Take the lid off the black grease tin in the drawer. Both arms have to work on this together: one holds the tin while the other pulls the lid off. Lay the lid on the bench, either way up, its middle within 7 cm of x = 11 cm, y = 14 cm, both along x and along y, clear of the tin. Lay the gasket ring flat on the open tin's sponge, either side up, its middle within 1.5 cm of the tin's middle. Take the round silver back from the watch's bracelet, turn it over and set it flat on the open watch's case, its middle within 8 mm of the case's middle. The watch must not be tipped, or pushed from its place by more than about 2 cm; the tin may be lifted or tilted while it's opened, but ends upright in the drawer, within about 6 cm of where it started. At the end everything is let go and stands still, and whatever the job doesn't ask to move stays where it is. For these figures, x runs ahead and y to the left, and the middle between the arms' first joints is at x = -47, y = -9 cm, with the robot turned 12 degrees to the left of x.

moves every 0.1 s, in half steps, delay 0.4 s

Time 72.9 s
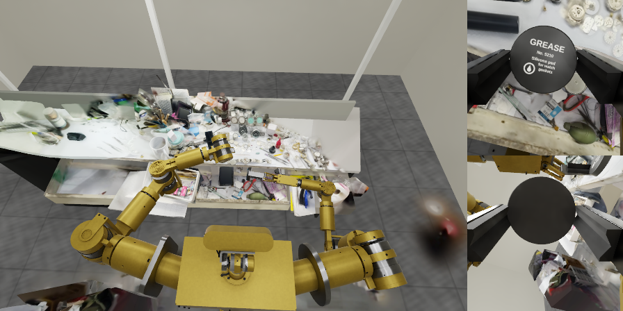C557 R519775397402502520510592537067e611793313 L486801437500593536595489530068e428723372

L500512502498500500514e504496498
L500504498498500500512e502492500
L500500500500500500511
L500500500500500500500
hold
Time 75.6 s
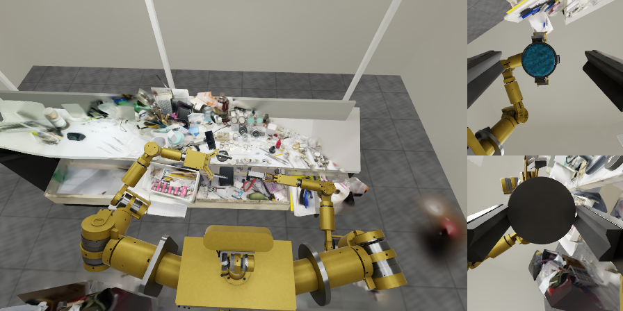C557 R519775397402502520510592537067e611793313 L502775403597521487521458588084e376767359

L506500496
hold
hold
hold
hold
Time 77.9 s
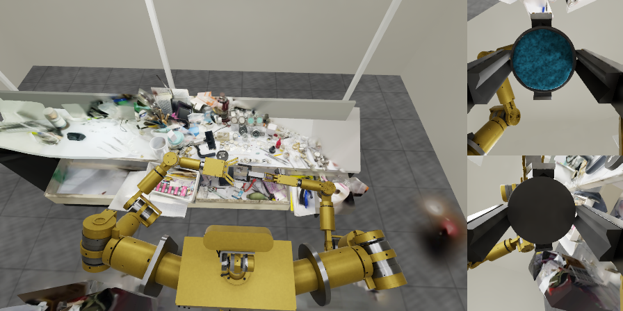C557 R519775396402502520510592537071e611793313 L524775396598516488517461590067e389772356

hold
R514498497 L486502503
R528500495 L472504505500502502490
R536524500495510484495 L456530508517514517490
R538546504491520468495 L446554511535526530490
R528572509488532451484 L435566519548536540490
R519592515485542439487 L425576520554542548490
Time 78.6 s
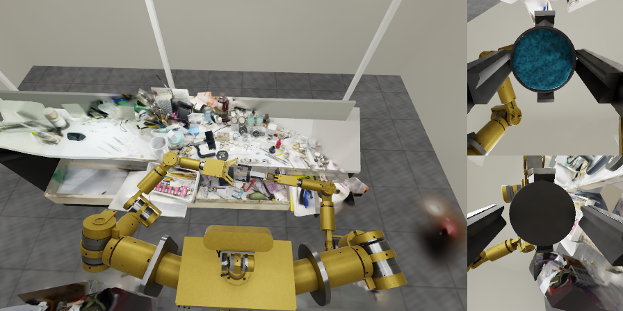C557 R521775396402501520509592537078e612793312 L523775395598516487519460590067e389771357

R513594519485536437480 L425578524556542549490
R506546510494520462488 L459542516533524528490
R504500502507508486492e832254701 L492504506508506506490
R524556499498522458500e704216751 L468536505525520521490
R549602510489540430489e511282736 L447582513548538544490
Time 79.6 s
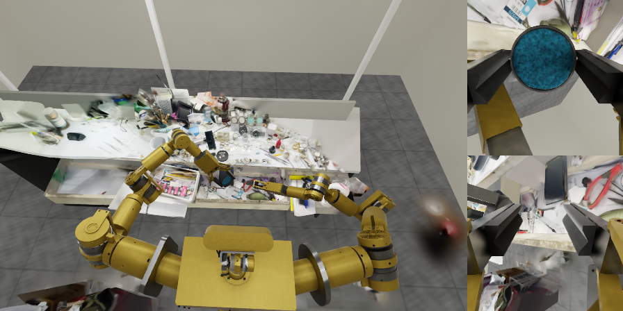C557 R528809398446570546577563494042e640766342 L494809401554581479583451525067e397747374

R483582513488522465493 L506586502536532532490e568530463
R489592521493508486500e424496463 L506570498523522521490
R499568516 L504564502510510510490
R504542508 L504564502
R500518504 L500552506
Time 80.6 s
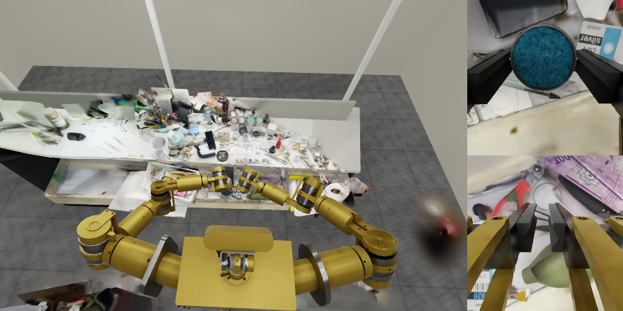C557 R535843412524587544588500452013e576753349 L491850408507598519594500467067e422752365

hold
R506504510 L500504500
R513508519 L500506500
R522514533 L500506500
R528518541 L500506500
R523518531 L500504500500500500516
R515516517 L500502498500500500516
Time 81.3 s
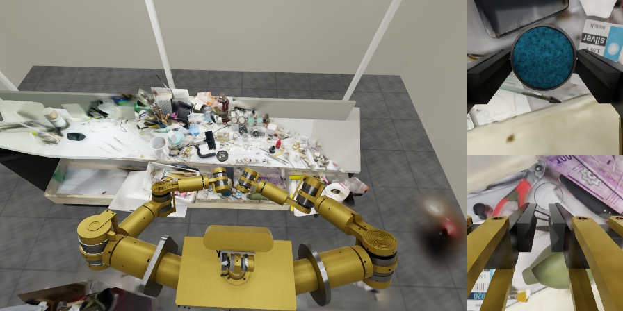C557 R535844413523587544588500453013e576752349 L491852408507598519594500467067e423752364

R509516512 L498484496500500500514
R506518510 L498468494500500500505
R504514506500500500512 L500432494502508498500
R504508502500500500512 L498402494502514496500
R504506500500500500522 L500376506506536492486
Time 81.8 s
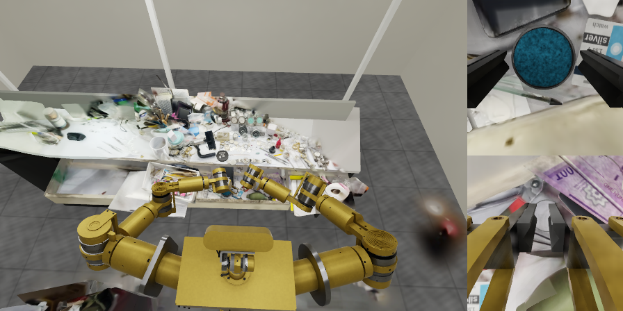C557 R540848420523587544588500453013e577752350 L491853407507598518594500467078e423752364

R504506500500500500515 L503362514510554490486
R504506502500500500523 L499358520511558487478
R504506502500500500515 L501356520511558485489
R502502500500500500510 L502362540511560485483
L505368556511564485490
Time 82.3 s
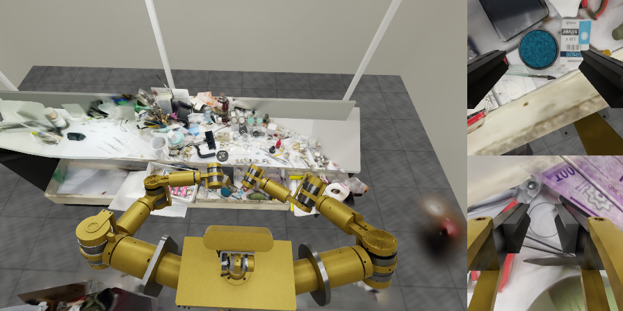C557 R541851421523587544588500453032e577752350 L491831404514597518585498448072e414746370

L506396594511562485493
L510426620511556485500
L506460580506528492500
L520506547502512496500
L536544546504520496500
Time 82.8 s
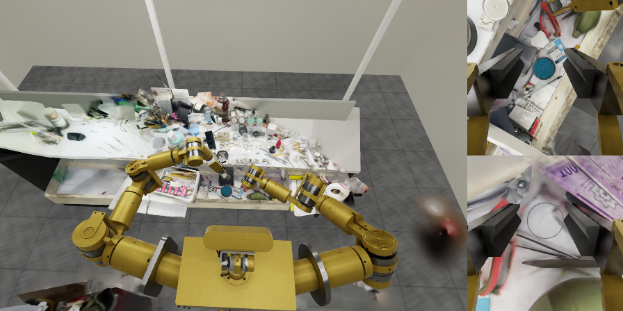C557 R541852421523587544588500453049e578753350 L493798413535593512538497408045e401731379

L531548529500510498500
L524538505
L514520497
L504508496
hold
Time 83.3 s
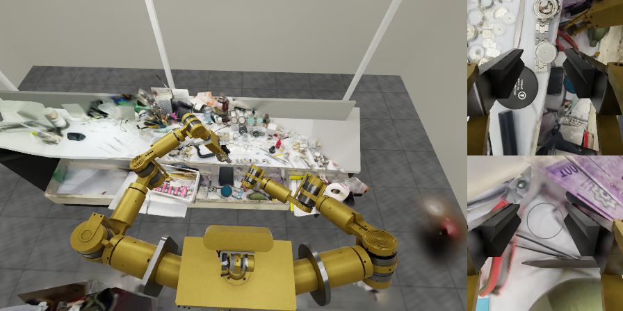C557 R541852421523587544588500453049e578753350 L497795432543590507512502401045e409723379

hold
hold
hold
R502500502
R504502502
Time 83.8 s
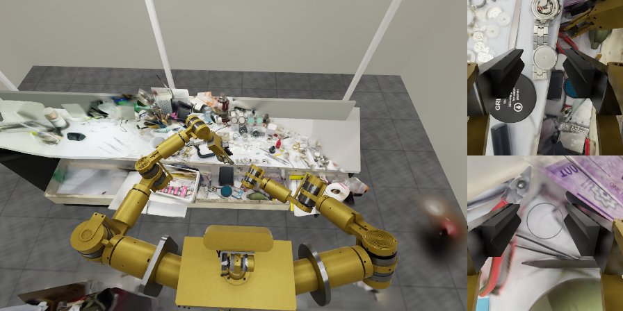C557 R541852421523587544588500453049e578753350 L500799432543590506512501401045e413724378

R504504502
R502504500
hold
hold
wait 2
R500502500
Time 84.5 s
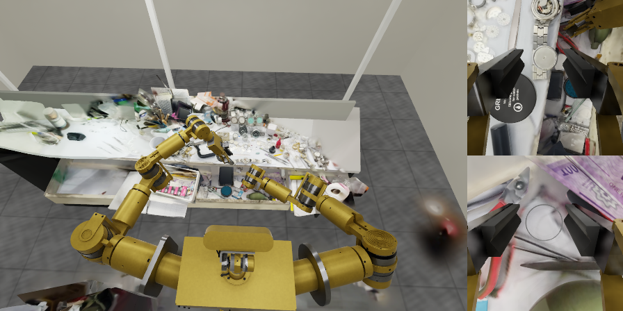C557 R542852422523587544588500452049e578753350 L500799432543590506512501401045e413724378

R500504500
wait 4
R500500500500500500460
R500500500500500500460
R504500500500500500460
R500500500500500500500
R500500500
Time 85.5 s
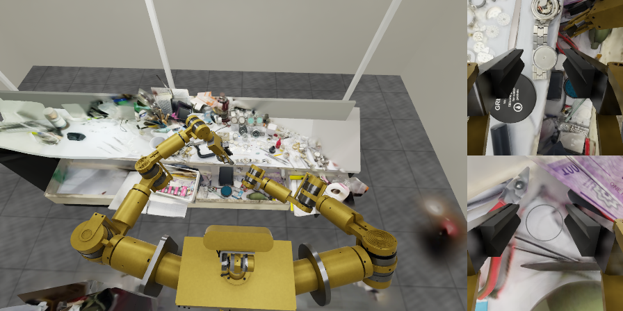C557 R541852422523587544588501453045e578753350 L500799432543590506512501401045e413724378

R498508492
R498506492500500500514
R498502496
R500502498500502500525
R500502498500502500517
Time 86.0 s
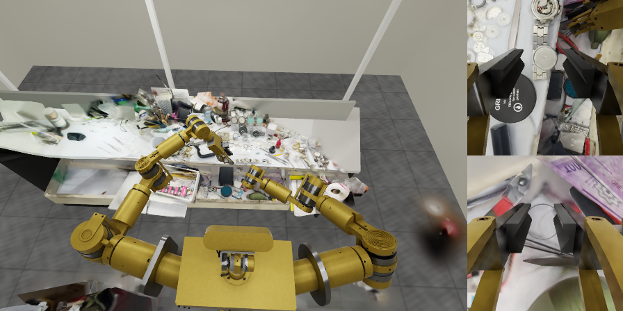C557 R541851421522587544589501454025e578753350 L500799432543590506512501401045e413724378

R500502498498500500511
hold
hold
hold
hold
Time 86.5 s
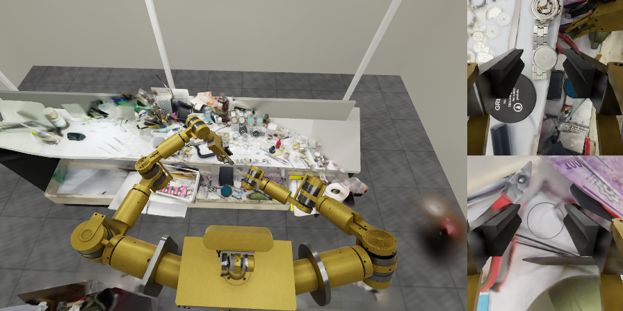C557 R540852421523587544589501454049e578754350 L500799432543590506512501401045e413724378

R500498500
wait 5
R502496500
R506496500
R506500502
R502504502
R500502500
hold
hold
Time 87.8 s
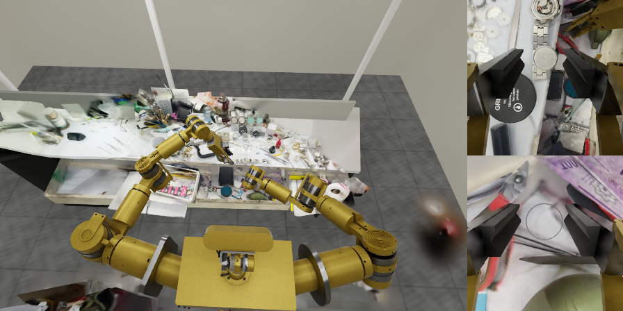C557 R541852420523587543588500453050e579754350 L500799432543590506512501401045e413724378

hold
R500502500
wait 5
R500500500502500500460
R500502500500500500460
R500502500500500500461
R500500500500502500460
R500500500500500500460
hold
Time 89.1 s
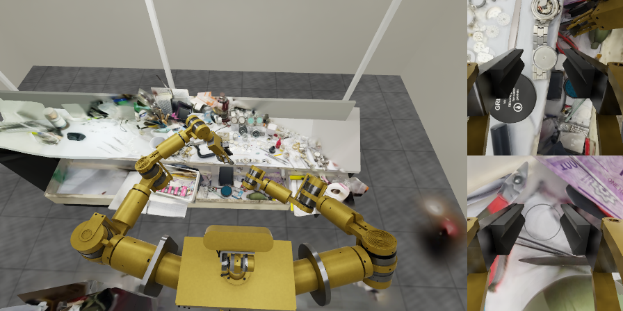C557 R541852420523587544589500454040e579754350 L500799432543590506512501401045e413724378

hold
hold
hold
R498490496 L506512500
R496480494 L512522497
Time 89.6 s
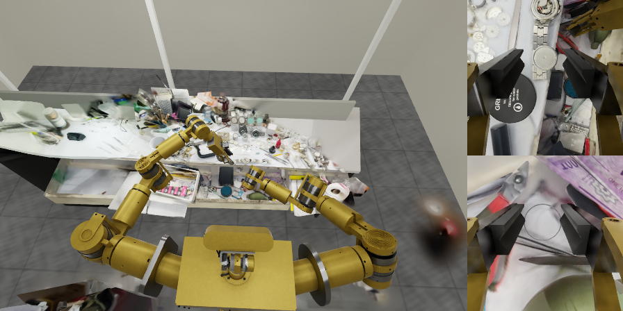C557 R541852420523587544589500453040e579754350 L500799432543590506512501401045e413724378

R479468487500498502490 L512526495
R469460481500496502490 L508526498
R457454476500494500490 L506522498
R451454474500492500490 L504520498
R439462475500484502490 L502512500
R437470479500480502490 L500504500
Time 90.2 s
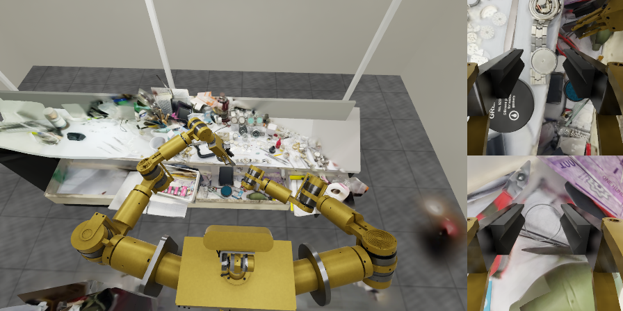C557 R539847417522587543589500454040e578753350 L502804432544590506513501401045e415726377

R435484485498470502490
R431496489496462504490
R434504493498462504490
R436506495498462502490
R434508493496460502490
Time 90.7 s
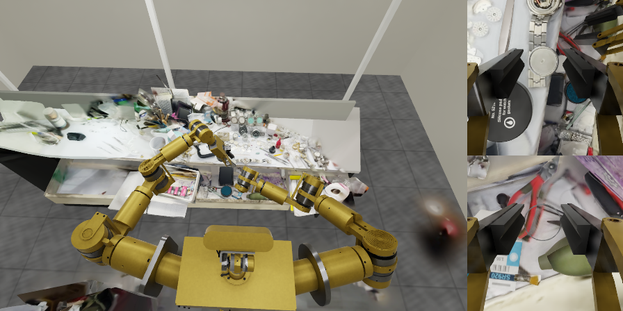C557 R526839412516588545594500466040e575751349 L502806432544590506513500401045e416727376

R432508495496460504490
R434510495498462504490
R436510495498462502490
R442510495496466502490
R450508496496472502490
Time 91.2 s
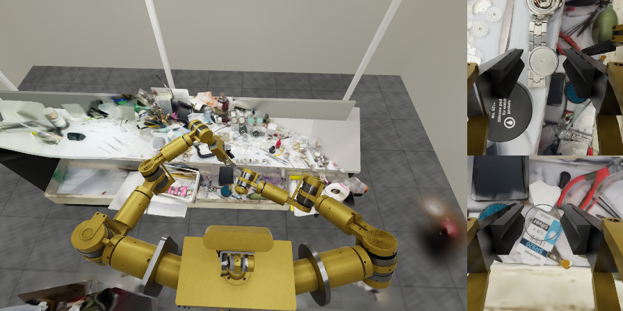C557 R506839409495589545600503504040e576751350 L502806432544590506513500401045e416727376

R464508498498478502490
R470508497498484502490
R486506499500492500490
R494500498
hold
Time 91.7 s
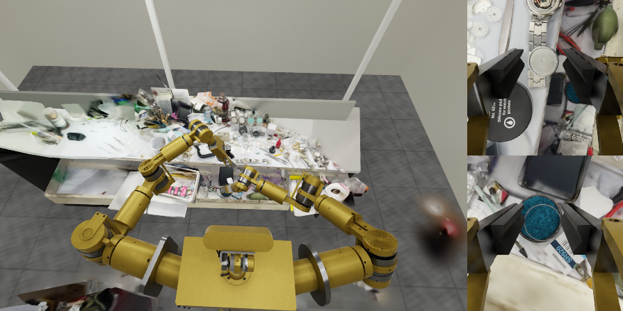C557 R492842408480590539593505535040e575750350 L502806432544590506513500401045e416727376

hold
hold
hold
R504510508 L502502500
R509520516 L504504500
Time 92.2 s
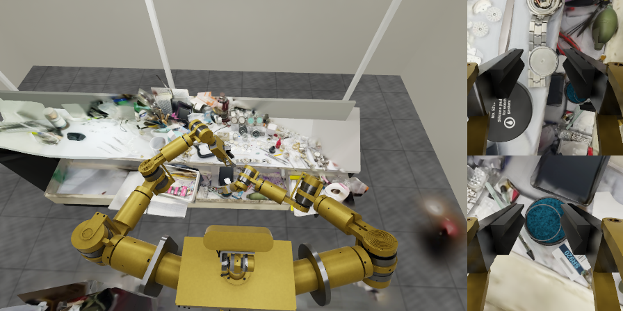C557 R489843408478590538591506540040e573750349 L502806432544590506513500401045e416727376

R508522510 L502504498
R504520504
R500512500498500500514 L500502500500500500460
R500504498498500500510 L500500500500500500460
R500500500500500500509 L500500500500500500467
L500500500500500500467
L500500500500500500467
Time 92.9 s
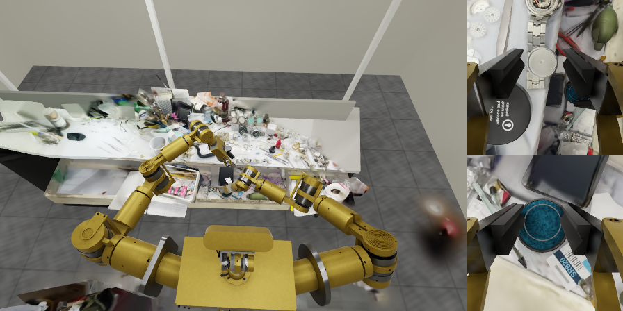C557 R490847410478590538591506540040e573750349 L503807432544590506512501401039e416728376

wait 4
R502486494 L502486498
R505472488 L504472496
R521442479 L504468494518512505490
R535416470500500502500 L504468492537524512490
R567412479491494520500 L500474490545530518490
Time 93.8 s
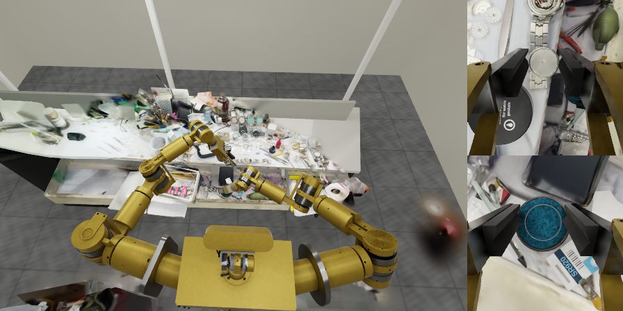C557 R490846409478590537591506540048e576751350 L502807431543590506512501401034e415728377

R596418488480488537500 L501476488547530518490
R631426510476492539500 L503476486547532518490
R631424512476494539500e698518497 L501476486547532520490
R617412525476494539500e661506482 L503478486547530520490
R599404529472494541500 L507480482547530518490
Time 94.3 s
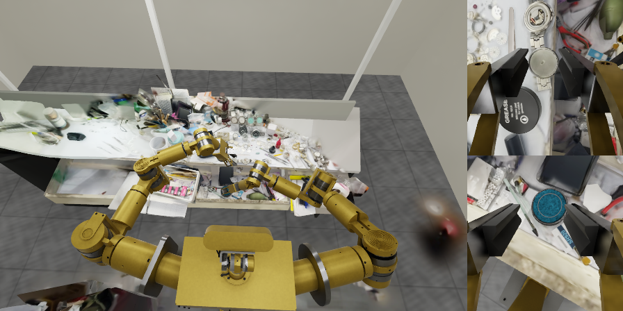C557 R500826401462589527587523544048e597753356 L504798429537589526491531405034e410728378

R578390542472494541500 L509482482547532518490
R560384549474494541500 L509484480547532520490
R544376550474492541500 L511488477547530520490
R538376548474492541500 L513490477545530520490
R499412524480494533500 L515492475545530520490
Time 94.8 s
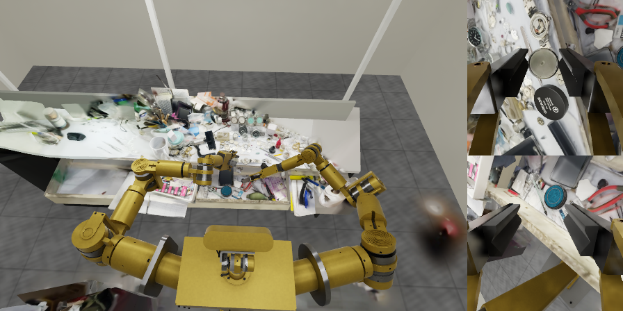C557 R522803403432573504567561542048e633754358 L505792426533579552463561430034e408729378

R464454498485496525500 L515492475547530520490
R459492480493496512500 L517498473545530520490e500536490
R467512480 L517498473545530520490e496538490
R483512487 L515502473545530518490
R496506494 L515500475545530520490
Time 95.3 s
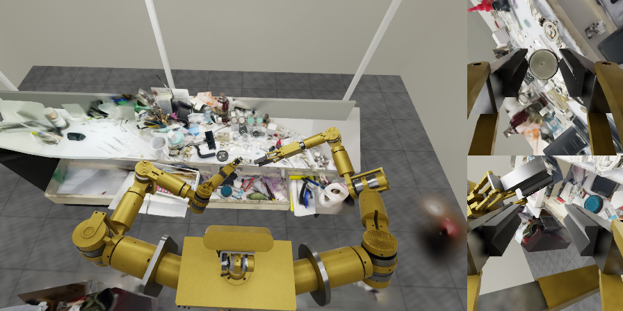C557 R529777412412545485540587530048e632747362 L509787421538557573438574475035e409733377

L513500477547530520490
L515496477547530520490
L511500479547528520490
L513496479547530518490e480508501
L513496479547530520490e478502505
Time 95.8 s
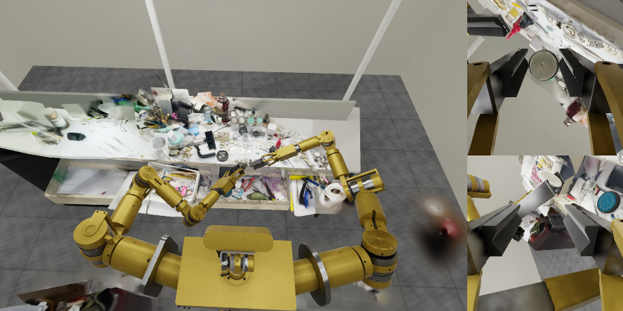C557 R524778409411542483536589529048e629749362 L514785415553531579426562526035e409740375

L511496483547528520490
L515494481547528520490
L515492481547528520490
L511494487537522514490
L506494494526514509490
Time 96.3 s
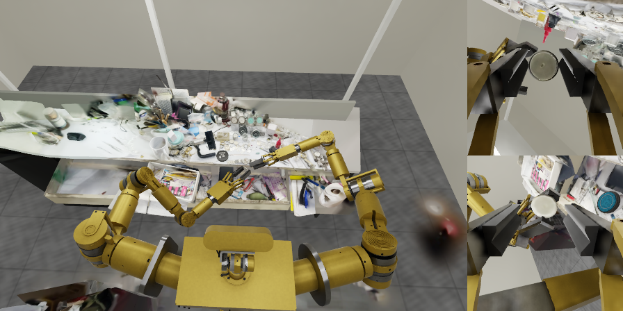C557 R524778409411542483536589529048e629749362 L519784407571508570432529567035e405741376

L502496498512506505490
hold
hold
hold
hold
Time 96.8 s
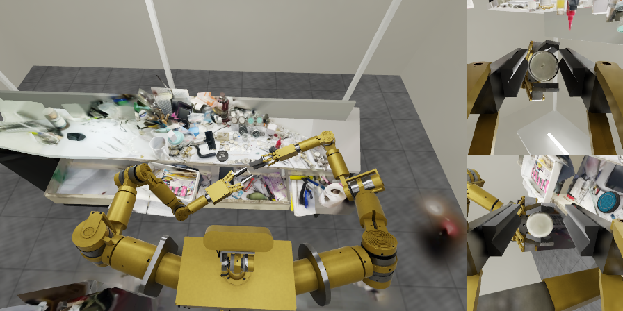C557 R524778409411542483536589529048e629749362 L522783403583498555445497583035e404737378

R494500492
R485502485
R483506483
R483510485
R485510487
R485510489
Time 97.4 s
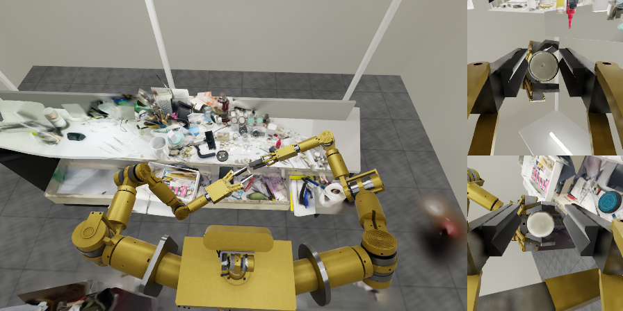C557 R523778408411542483536589529048e629750361 L522782403583497555445495583035e404736378

R492506494
R498502496
R500500500500500500460
R500500500500500500460
R500500500500500500463
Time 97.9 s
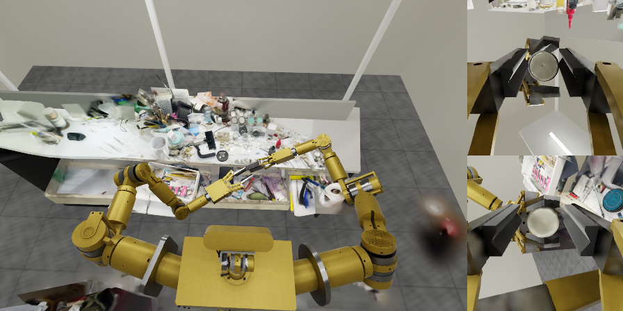C557 R519780405411542483536589529048e629753360 L522782403583497555445495583035e404736378

R500500500500500500466
R500500500500500500466
R500500500500500500466
hold
hold
